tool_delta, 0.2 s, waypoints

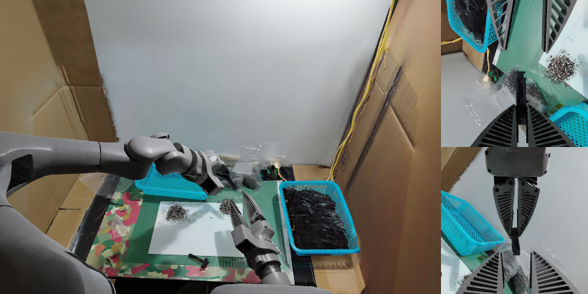R 57 738 618, -26 3 96, 74 -64 22, 40. L 12 722 710, 43 73 53, -72 63 -30, 13. Camera 878, 0 65 76, 100 0 0

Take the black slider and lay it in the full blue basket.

R500500500500500500499 L504499501502501506487
